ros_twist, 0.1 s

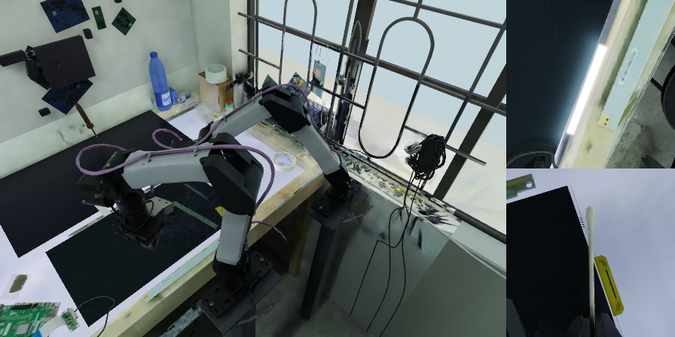R 392 46 54, 53 -22 -82, -30 -95 6, 3. L 189 351 157, -1 0 -100, -94 -34 1, 39. Camera -330 493 856, 52 -51 -69, -70 -72 0

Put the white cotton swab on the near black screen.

right_twist: {linear: {x: -0.035, y: 0.108, z: -0.036}, angular: {x: 0.05, y: 0.02, z: 0.27}}
right_gripper: {position: 0.000}
left_twist: {linear: {x: 0.000, y: 0.000, z: 0.000}, angular: {x: 0.00, y: 0.00, z: 0.00}}
left_gripper: {position: 0.039}
